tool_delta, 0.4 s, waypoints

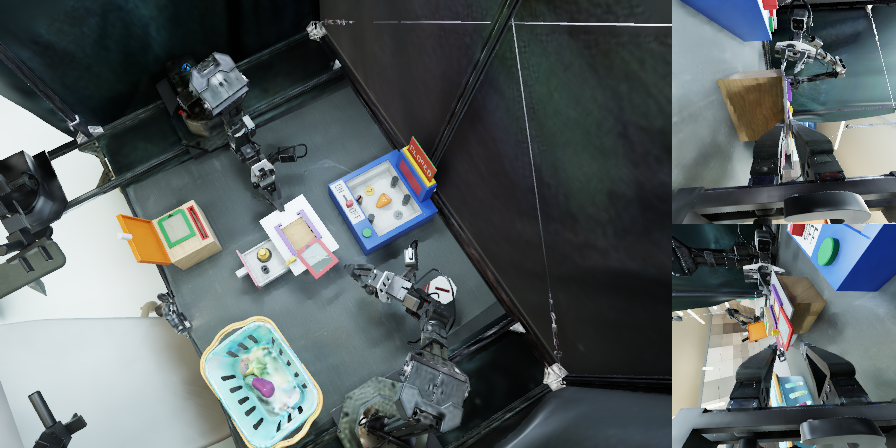R 37 1073 221, -80 30 52, 29 95 -10, 32. L -135 1099 383, 57 0 -82, 0 -100 0, 4. Camera 1193, 0 95 30, 100 0 0

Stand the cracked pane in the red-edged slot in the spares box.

R498510511510506510501 L500500500500500500496
